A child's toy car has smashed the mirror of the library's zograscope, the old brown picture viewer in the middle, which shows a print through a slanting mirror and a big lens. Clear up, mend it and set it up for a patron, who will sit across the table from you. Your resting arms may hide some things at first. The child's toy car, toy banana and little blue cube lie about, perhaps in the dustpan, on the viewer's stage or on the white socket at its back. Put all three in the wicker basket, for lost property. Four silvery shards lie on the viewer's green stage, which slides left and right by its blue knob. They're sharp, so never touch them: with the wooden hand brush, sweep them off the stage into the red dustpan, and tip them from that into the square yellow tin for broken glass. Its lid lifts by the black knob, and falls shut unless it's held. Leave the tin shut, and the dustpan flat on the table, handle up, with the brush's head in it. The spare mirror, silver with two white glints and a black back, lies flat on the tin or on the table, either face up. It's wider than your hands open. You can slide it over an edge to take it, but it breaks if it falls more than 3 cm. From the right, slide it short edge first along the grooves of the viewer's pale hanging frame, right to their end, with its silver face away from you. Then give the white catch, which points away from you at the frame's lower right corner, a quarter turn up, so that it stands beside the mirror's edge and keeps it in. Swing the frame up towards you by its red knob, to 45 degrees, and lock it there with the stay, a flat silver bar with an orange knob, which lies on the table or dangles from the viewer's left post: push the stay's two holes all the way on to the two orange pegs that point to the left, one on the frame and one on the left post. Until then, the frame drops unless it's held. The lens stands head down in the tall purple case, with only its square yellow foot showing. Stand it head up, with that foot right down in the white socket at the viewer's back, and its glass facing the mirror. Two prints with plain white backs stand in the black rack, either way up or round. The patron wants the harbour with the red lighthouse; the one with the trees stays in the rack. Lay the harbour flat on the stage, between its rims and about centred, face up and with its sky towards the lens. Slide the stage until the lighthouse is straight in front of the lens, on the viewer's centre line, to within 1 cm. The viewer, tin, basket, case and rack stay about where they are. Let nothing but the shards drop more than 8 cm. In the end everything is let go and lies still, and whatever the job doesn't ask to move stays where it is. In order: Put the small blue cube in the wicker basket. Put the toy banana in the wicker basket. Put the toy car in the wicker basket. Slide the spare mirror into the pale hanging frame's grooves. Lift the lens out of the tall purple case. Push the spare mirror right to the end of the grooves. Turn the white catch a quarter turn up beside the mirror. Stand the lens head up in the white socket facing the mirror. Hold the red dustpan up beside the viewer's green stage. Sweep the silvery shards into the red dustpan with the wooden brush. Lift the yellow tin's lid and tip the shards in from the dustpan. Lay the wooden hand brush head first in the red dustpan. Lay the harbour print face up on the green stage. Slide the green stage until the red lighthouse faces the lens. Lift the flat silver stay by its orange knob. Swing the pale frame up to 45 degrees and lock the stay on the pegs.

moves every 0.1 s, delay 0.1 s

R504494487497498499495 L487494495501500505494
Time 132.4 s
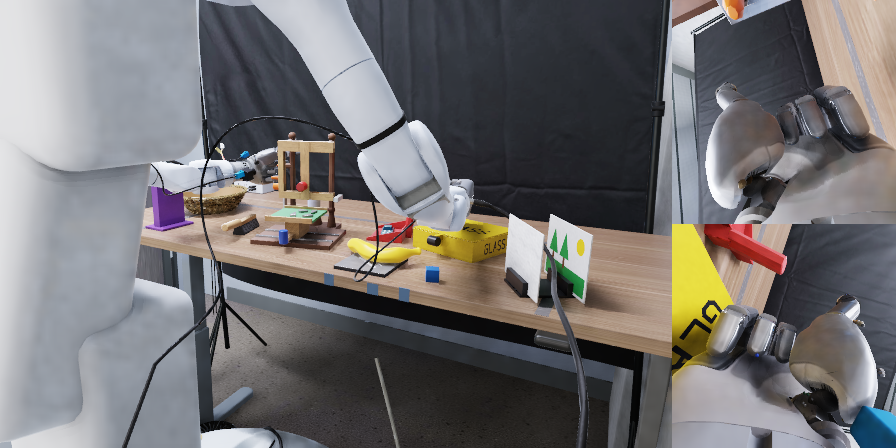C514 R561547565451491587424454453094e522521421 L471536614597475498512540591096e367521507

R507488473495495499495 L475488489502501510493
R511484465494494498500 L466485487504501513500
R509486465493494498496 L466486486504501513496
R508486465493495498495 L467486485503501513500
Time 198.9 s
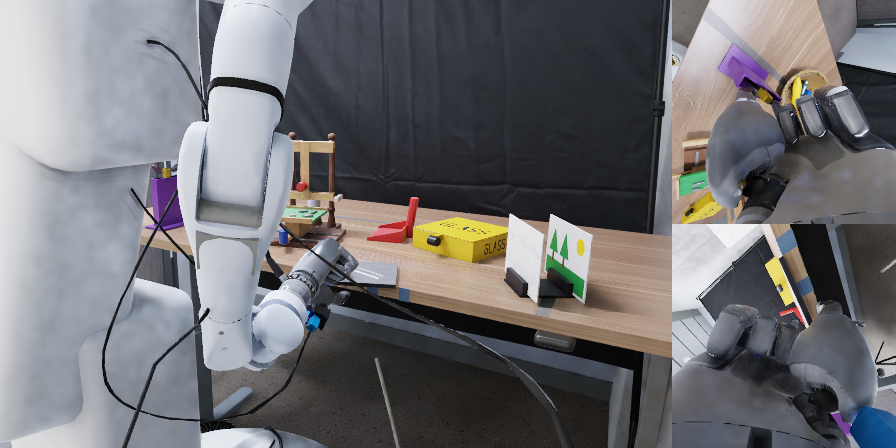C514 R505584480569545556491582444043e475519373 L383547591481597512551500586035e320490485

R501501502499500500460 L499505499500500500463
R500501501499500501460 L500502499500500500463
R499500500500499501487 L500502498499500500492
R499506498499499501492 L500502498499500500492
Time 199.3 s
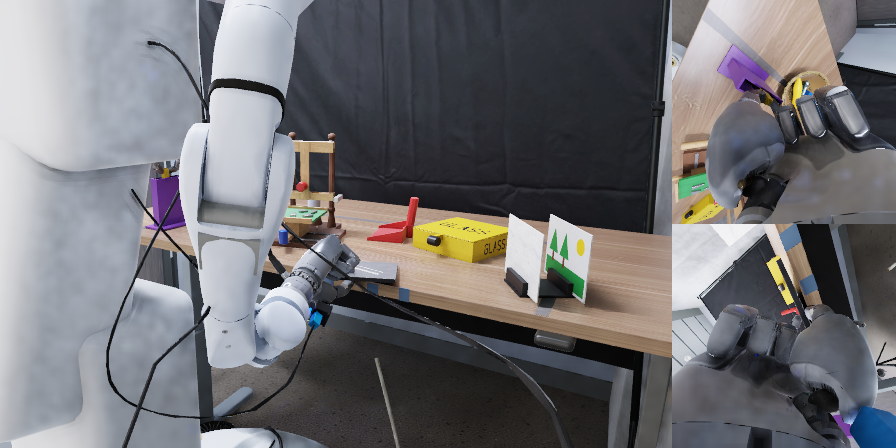C514 R506583481570544556492583445010e475519373 L382548591481597512551500586012e320490485

R499506497499500501493 L500501498499500500492
R499506497498500501493 L500501498
R498506497
R498506497
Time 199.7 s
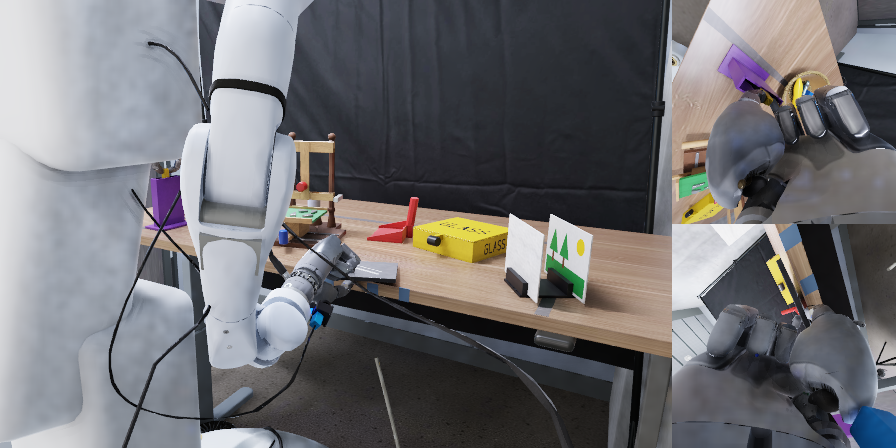C514 R506583481570544557492583445010e475519373 L382548591481597512551500586012e320490485

R499506497
R499506497
R498506497
R498506497
R499506497
R499506497
R499496499 L500488500
R499486502 L500475500
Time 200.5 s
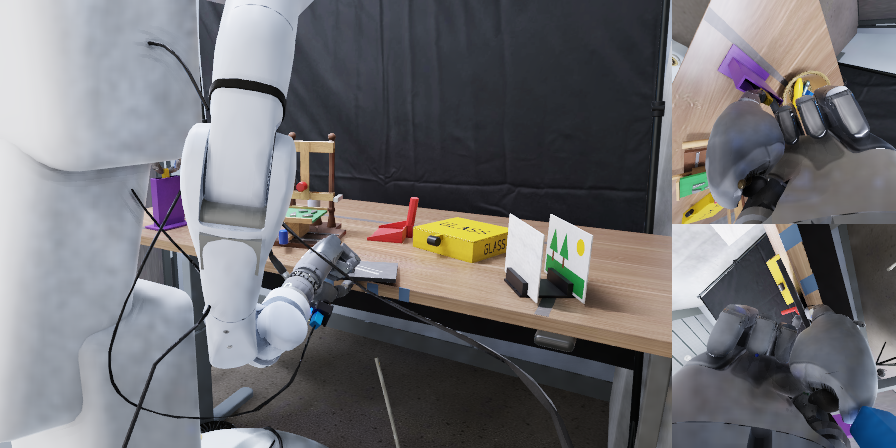C514 R506582481570544556492583444010e476519372 L382548590481598511551501586012e320490485

R500482504500500502494 L501462503
R500483505502500502495 L501456506503500500492
R500486504 L501457506503500500492
R501488507501501503500 L501456507503500499492
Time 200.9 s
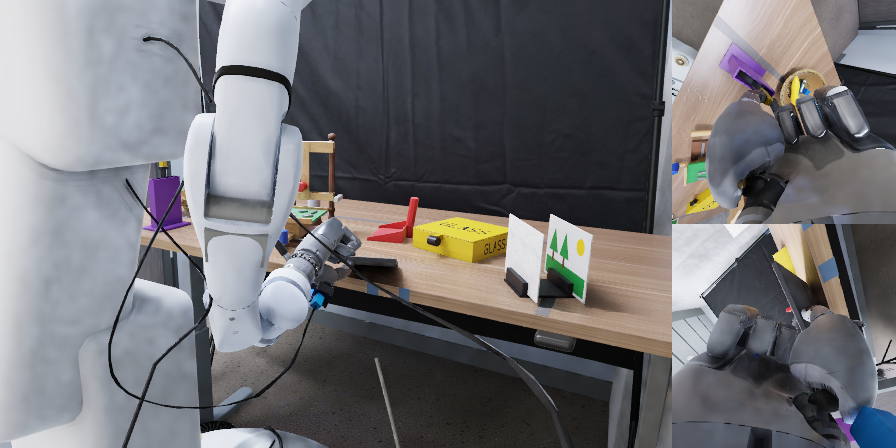C514 R506575484569544557491584446002e477516369 L382537589480598509551503586012e319487487

R501487509501502504500e496496495 L501455507503500499492
R501484512501501504500e496497496 L501456507503500499492
R501486511495501503500 L503456506504501499492
R502487509489500502500 L503455505504501498492
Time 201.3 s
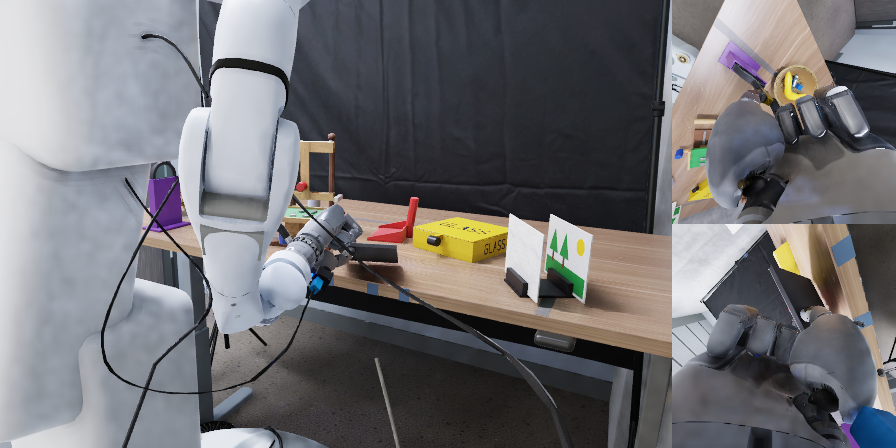C514 R507570488568548555486583445001e477515367 L382523589480598509551502586012e319484489

R502487507488500502500 L503459505504500498492
R503486509486500502500 L511471505509501492492
R502485513483499503500 L519482503513503487492
R503482515482499503500 L524491499512505483492e504527474
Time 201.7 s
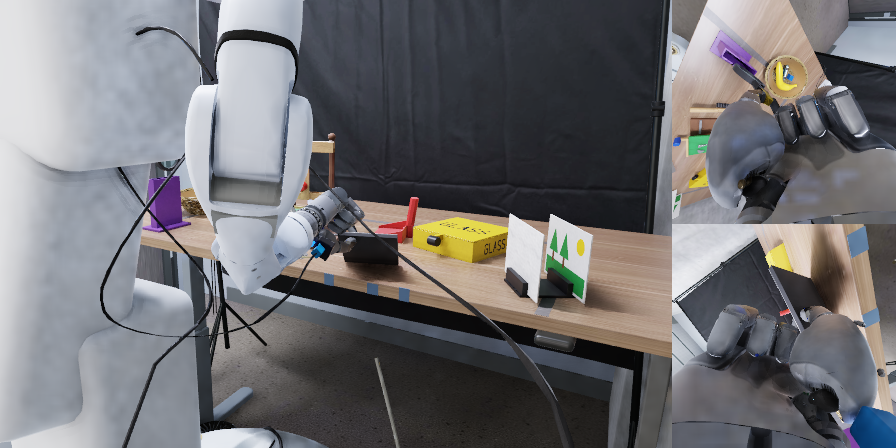C514 R508567492566560544483569430001e481510362 L385511590487598517553492584012e319484489

R503483516482500503500 L526493499511507483492
R503483517482500503500 L525497498509508483492
R504482519482499503500 L526498497509508483492
R505475521483499503500 L525497498508507483492
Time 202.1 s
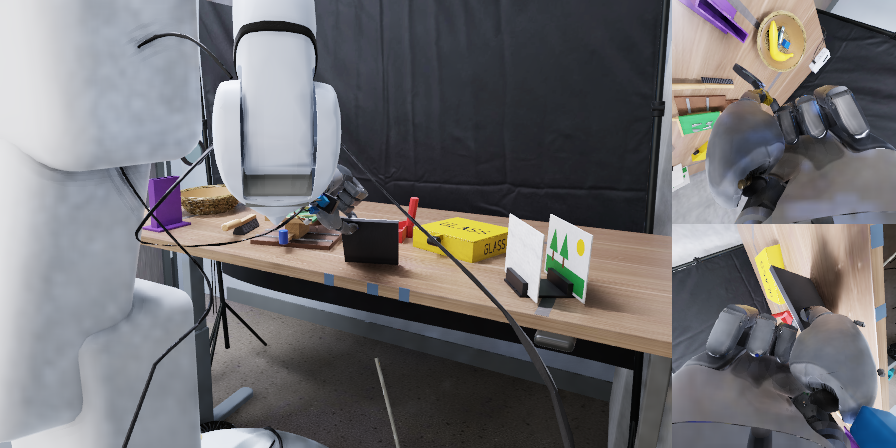C514 R509562498563573526481547414001e487510362 L395510589511594531557468576012e321494481

R505468522485499503500 L525497496507508483492
R511469530494498507500 L521496497507508484492
R519471538503499510500 L517496497506507486492
R525478534505500509500 L515496498505506488492
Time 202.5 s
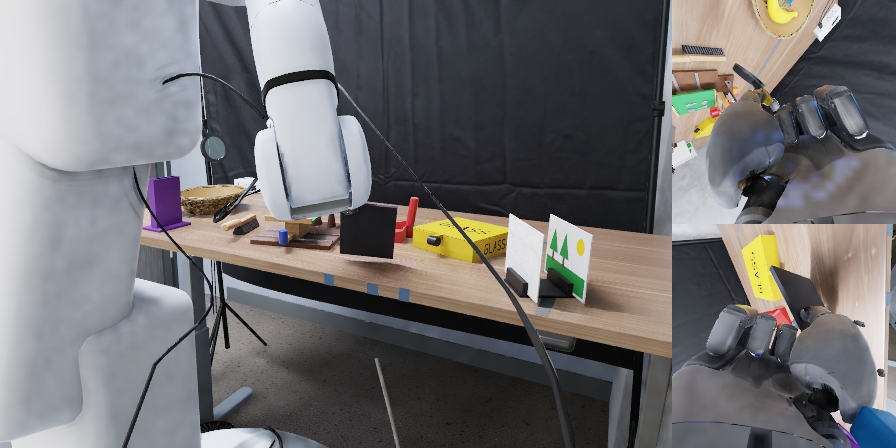C514 R509555506554583513479528406001e494518374 L404510586535586537557450565012e326502477

R524483533504500511500 L515495497504506488492
R523487534503500513500 L516495497505507487492
R523488530503501510500 L513495498504506489492
R522488531503500511500 L514495496504507487492
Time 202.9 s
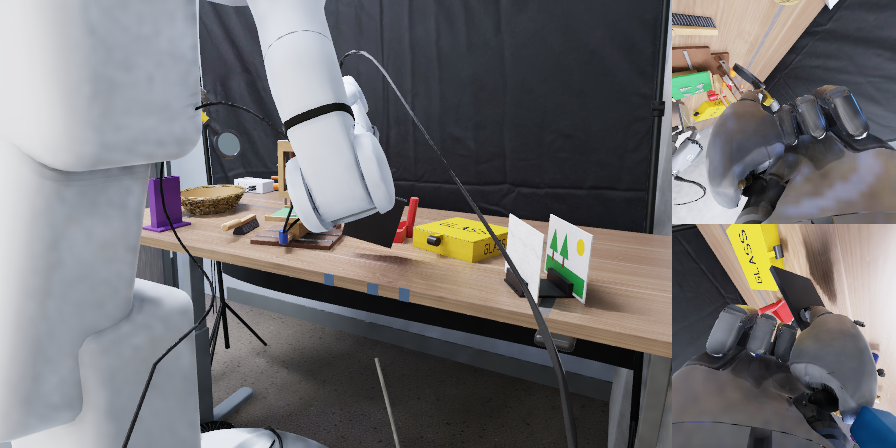C514 R515550519537591517475528407001e501523386 L410510584551578537554438557012e330507477

R519491533503499514500 L516493493505508485492
R519491526502501509500 L512495495503506489492
R519491525502501511500 L513493494503507488492
R514492530502499517500e521500532 L515491491504509485492
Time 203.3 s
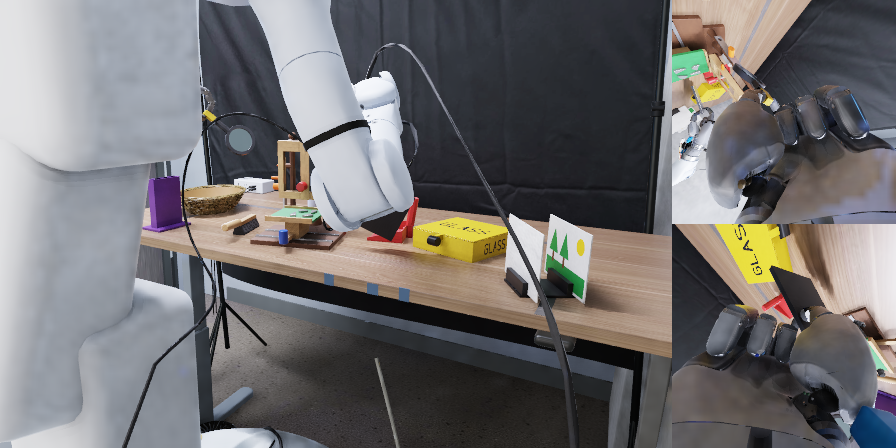C514 R521548530520596520471525408001e508525398 L416509580566567534549427548012e336512479

R520490533502499518500 L518492487503510482492
R520490532502499517500 L518491486503510482492
R517491529502500517500 L518490483502510482492e508504511
R515492527502500518500 L518488481501511482492e502499510
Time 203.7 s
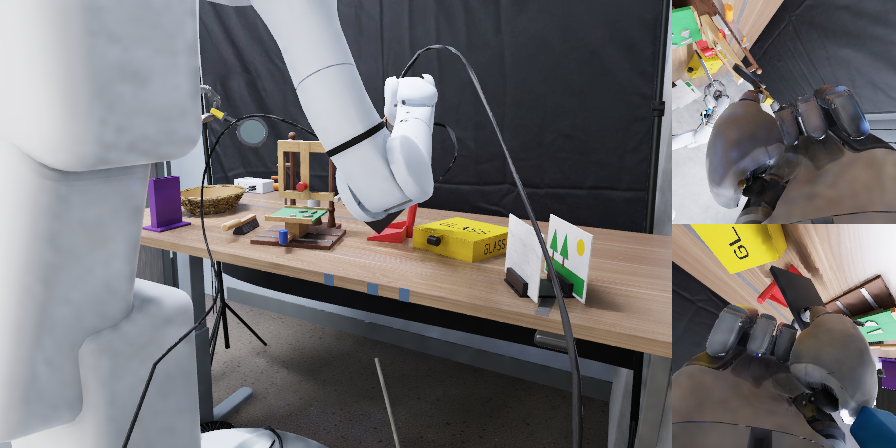C514 R525545541494597522468519407000e515525411 L422507574584549525537416539012e342517483

R511494523502499517500 L521493478497510486492
R510495518502500514500 L523495479495508489492
R507496514501500511500 L521492483496507491492e499498502
R504497508501500506500 L513493490498504494492e492493504
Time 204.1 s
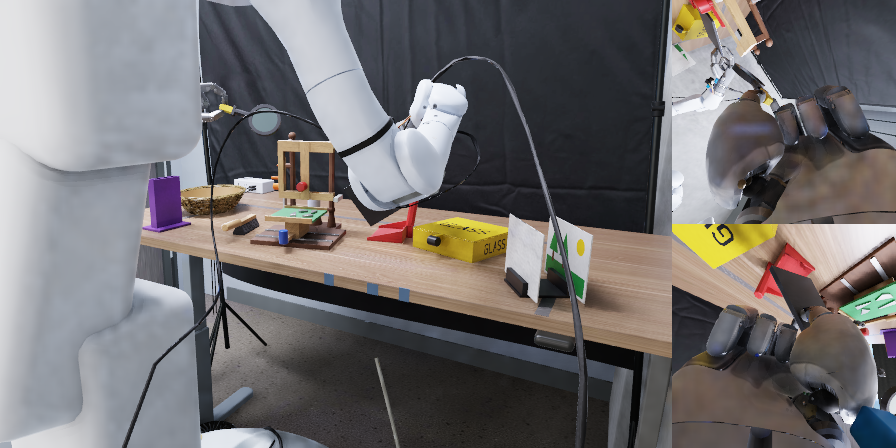C514 R528543549472593524465513407000e518524420 L430505565594533512526412539012e343518485

R503496510501499510500 L506498496
R502496513501499515500 L502499499
R505497511501500511500 L500496501
R504497509501500511500 L499495502e492493503
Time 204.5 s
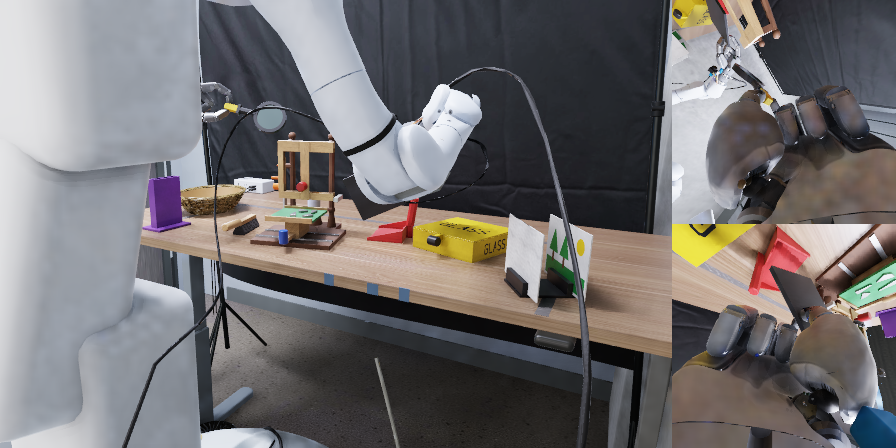C514 R529542553458587524464508407000e520522426 L433505563595531509525412540012e341516485

R501497508501499513500 L499495502e491492504
R502498508500499512500 L500497500
R501498508501499513500 L500498500
R500497508501499516500 L500498501
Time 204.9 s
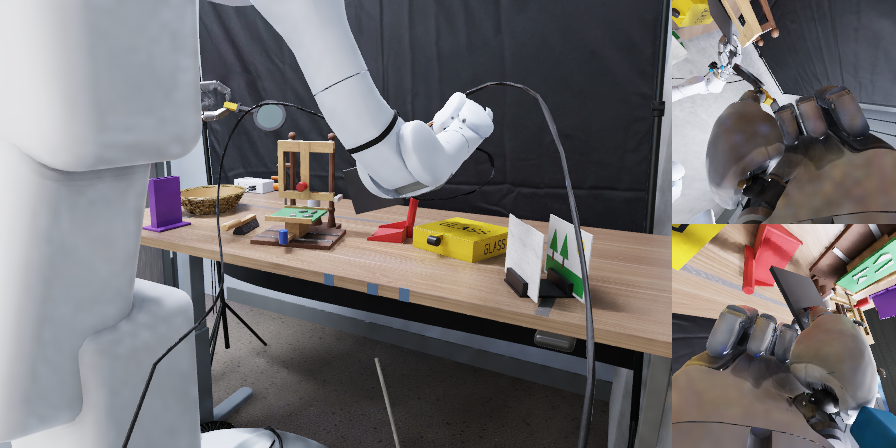C514 R529541556443578525464503407000e521521431 L433504563595530509524411539012e340515486

R501500505500500511500 L500498501
R501499504501500509500
R498498503501499512500
R499500502500500512500
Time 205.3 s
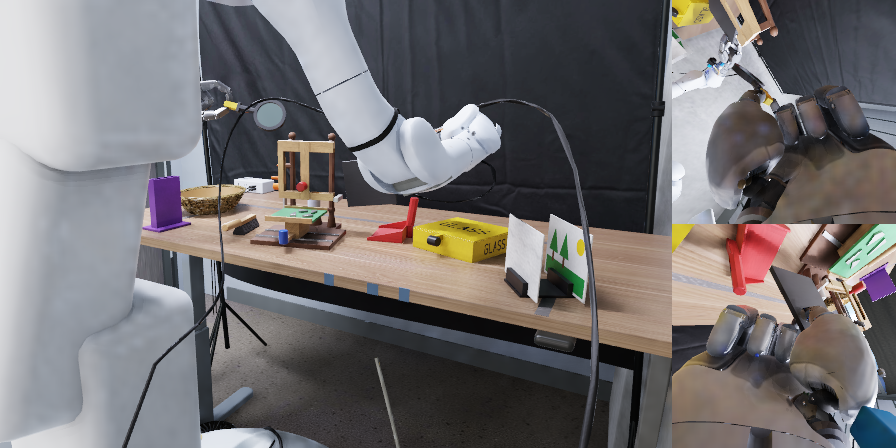C514 R529541558430567525465498406000e522520435 L433504563595530510524411539012e339514486

R499500502500500510500 Le495496502
R499499501501500506500 Le496496502
hold
Re504498499
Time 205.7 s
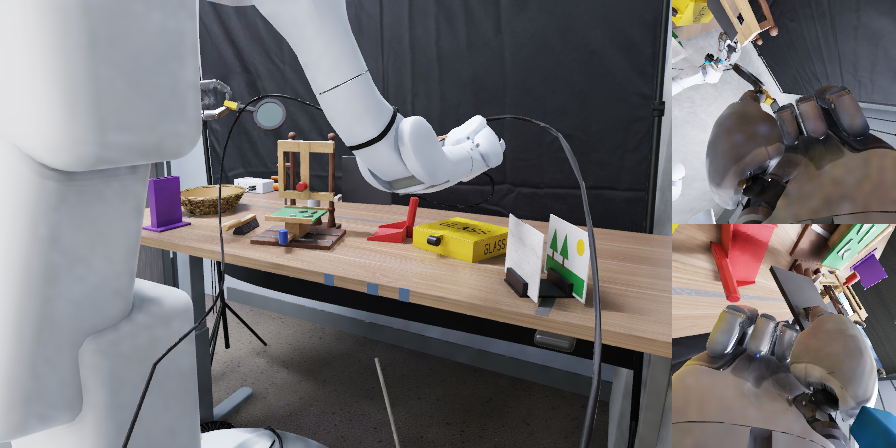C514 R528541558423559525465494406000e521519438 L433503564595530510524411539012e339513486

Re504498499
hold
hold
hold
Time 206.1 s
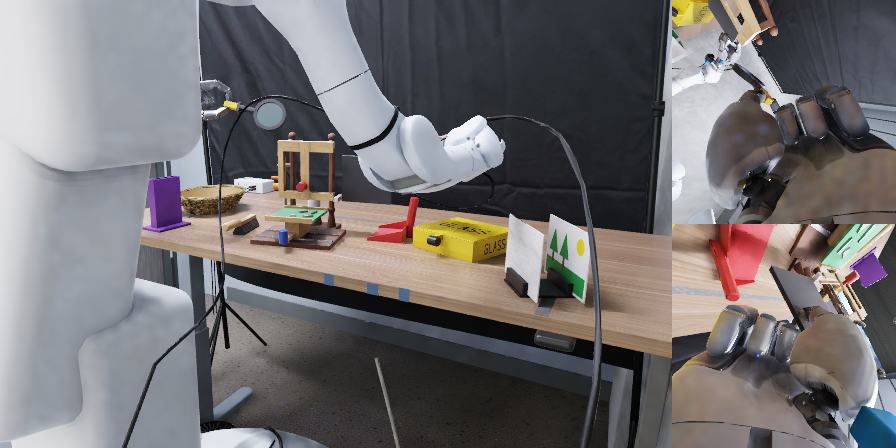C514 R528541559423558525465494406000e522519438 L433503563595530510524411539012e339513486

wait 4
R500496500500496500500
R499492499500493500500
R500489499501491500500
R500488499501491500500
R501493501500495499500
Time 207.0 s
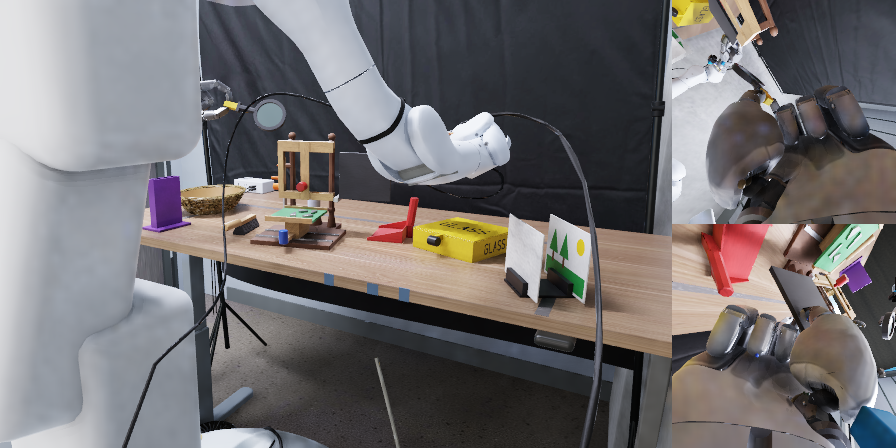C514 R527538557420558518475494403000e525516442 L433503563595530510524411539012e338513486

R501496502
hold
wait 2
R497501500
R495500501
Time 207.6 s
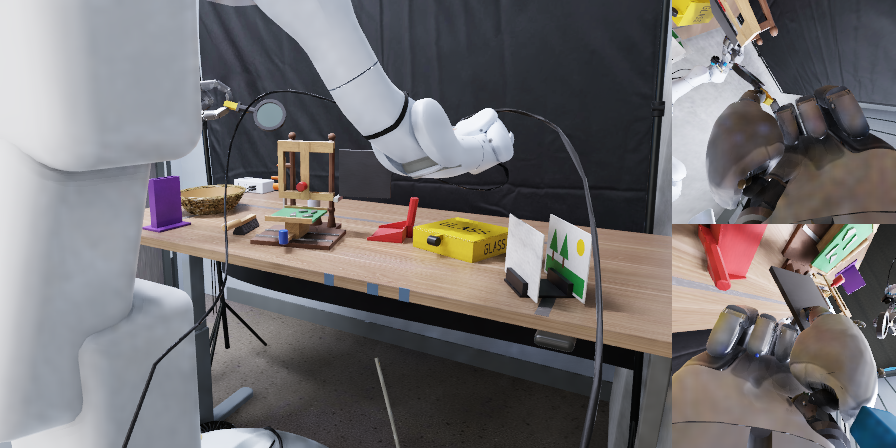C514 R528537558420558516477495403000e527513444 L433503563595530510524411539012e338513486

R495500501
R494500502
R494501502
R493501502e501502494
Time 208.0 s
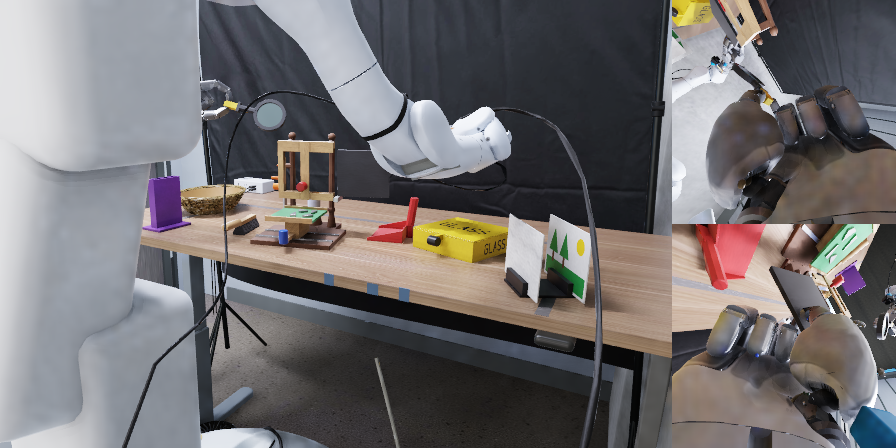C514 R526536558421559515477495403000e526514444 L433503563595530510524411539012e338513486

R493501502e501502493
R493501501
R493501501
R494500501
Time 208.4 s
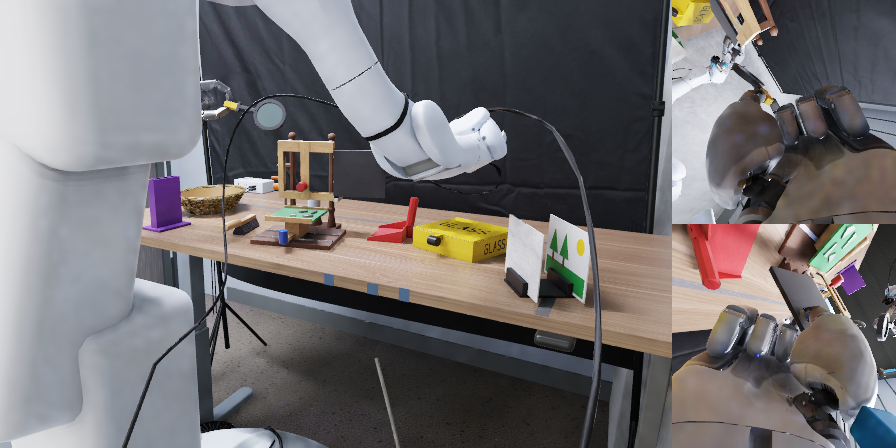C514 R524537559421559515477495403000e527514443 L433503563595530510524411539012e338513486

R494501501
R493500502
R491500502
R490501503
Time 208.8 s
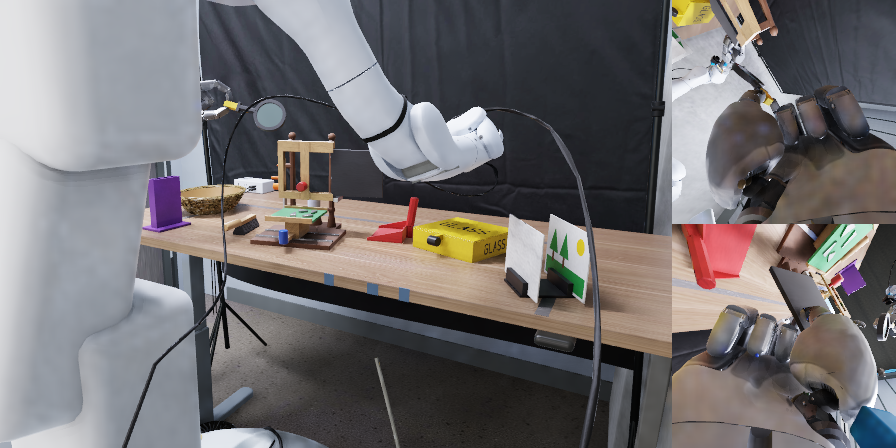C514 R522536559421559516477495403000e526515442 L433503563595530510524411539012e338513486

R490501502
R490501502
R490500502
R490501502
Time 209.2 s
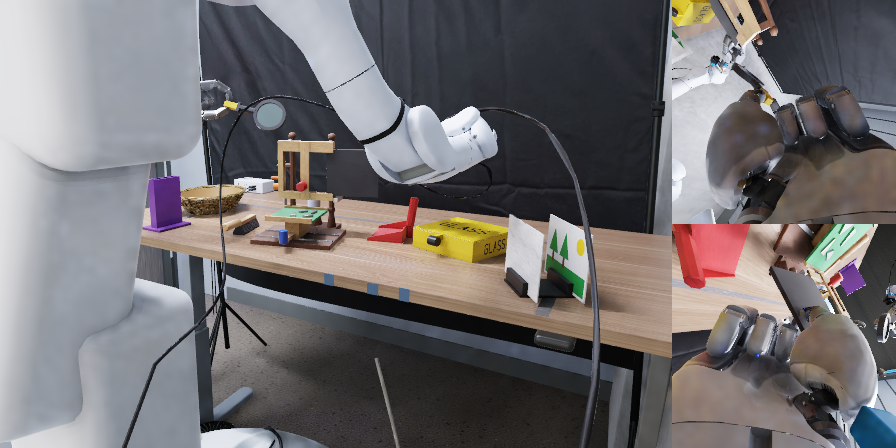C514 R519536560421559516477495403000e524516441 L433503563595530510524411539012e338513486

R490500502
R490501502
R490500503
R490501502
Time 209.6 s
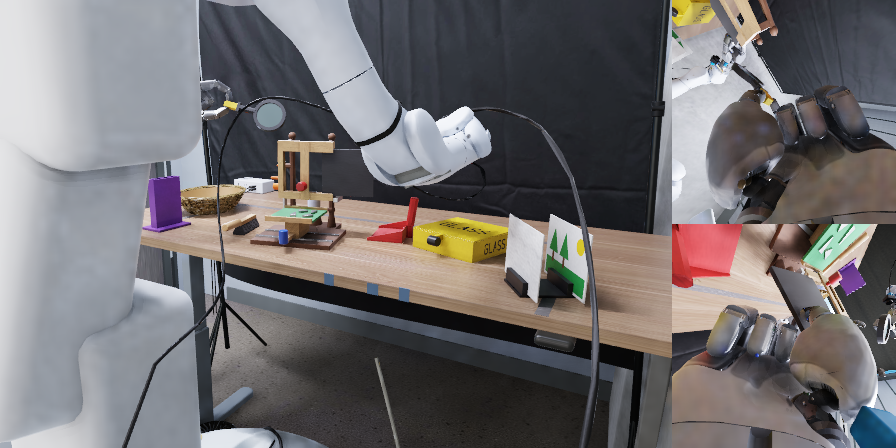C514 R517536561421559516477495403000e523517441 L433503563595530510524411539012e338513486

R490500502
R491501502
R490500502
R490500502
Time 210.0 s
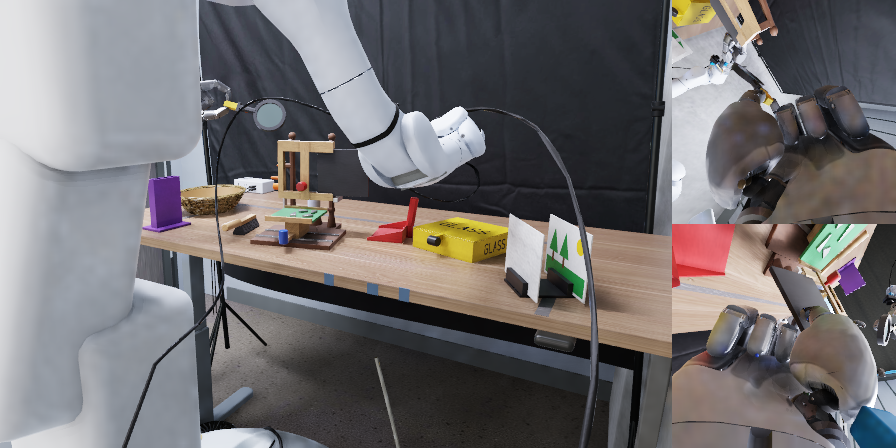C514 R514537562421559516477495403000e522518441 L433503563595530510524411539012e338513486

R490500502
R490501502
R490501502
R490500502
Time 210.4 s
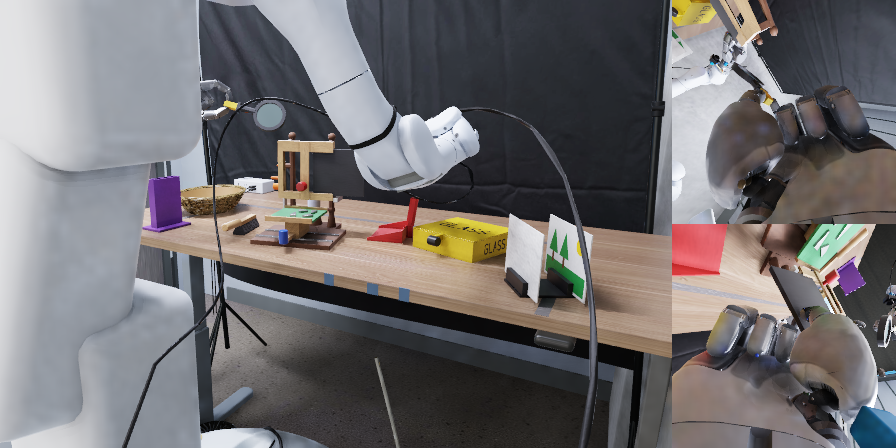C514 R511537562421559516477495403000e521519440 L433503563595530510524411539012e338513486

R490500502
R490500503
R490500503
R490500502e499502496
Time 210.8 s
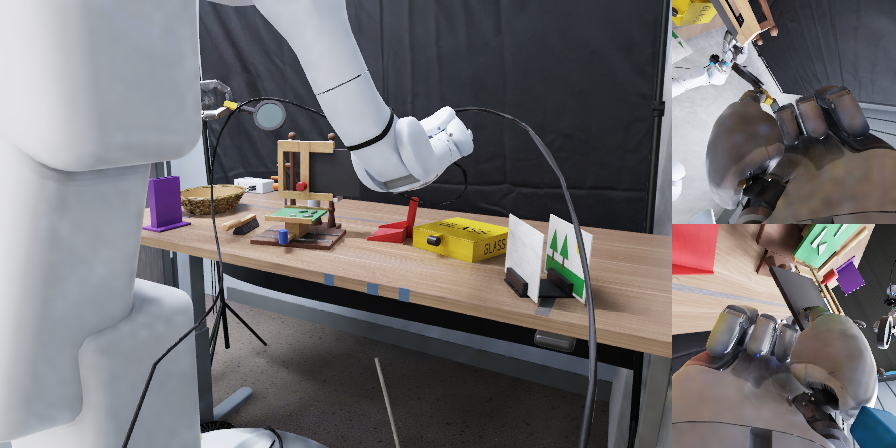C514 R508537563421559515477495403000e519520440 L433503563595530510524411539012e338513486

R491500502e500502495
R491500501
R491500501
R491500502
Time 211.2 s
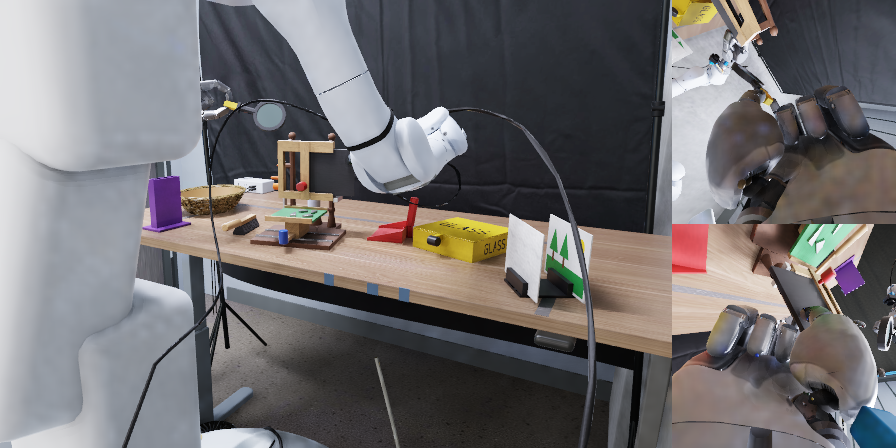C514 R505537564421559516477495403000e519520439 L433503563595530510524411539012e338513486

R490500502
R488500502
R489500502
R489500502
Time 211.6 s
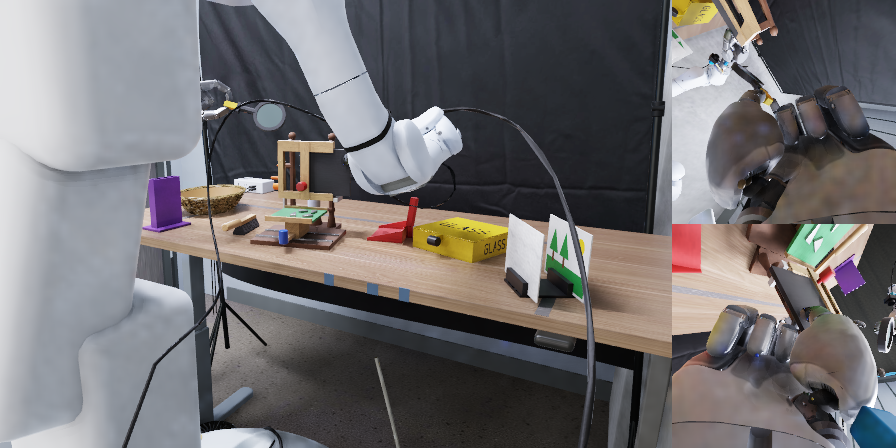C514 R503537564421559516477495403000e518521439 L433503563595530510524411539012e338513486

R489500502
R489500502
R489500502
R489500502
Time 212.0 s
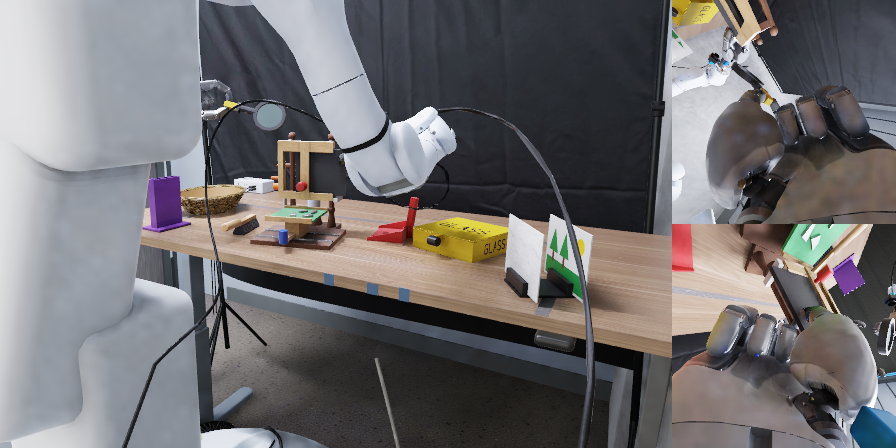C514 R500537565421559516477495403000e517522439 L433503563595530510524411539012e338513486

R490500502
R493499501
R496499500
R497500500
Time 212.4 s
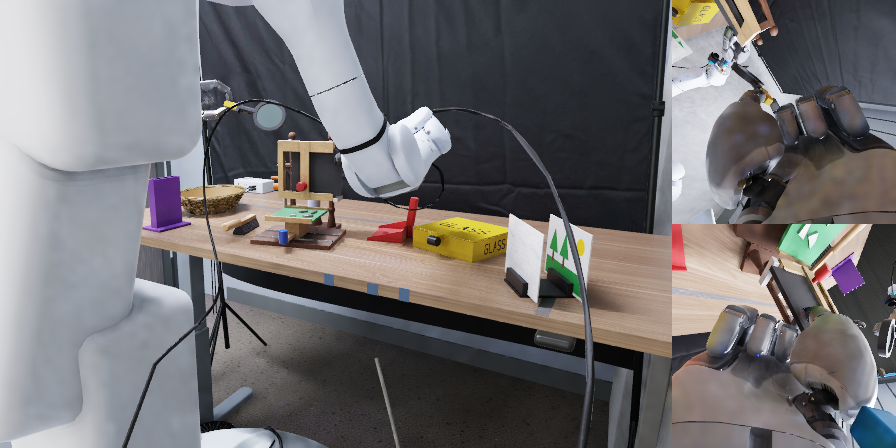C514 R497537566421559516477495403000e516522439 L433503563595530510524411539012e338513486

R497500500
R497500500
R498500500
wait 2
R499500500500500500518
R499500500500501500518
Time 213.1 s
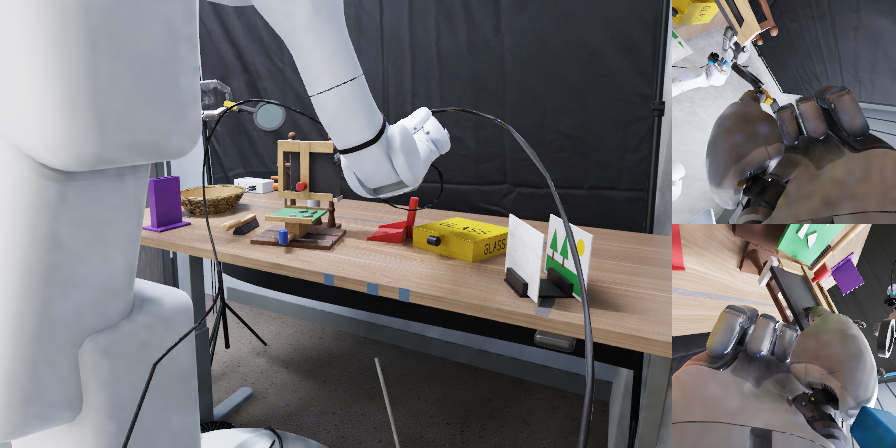C514 R497537566420559515477495403002e516522439 L433503563595530510524411539012e338513486

R500500500499501500512
hold
hold
hold
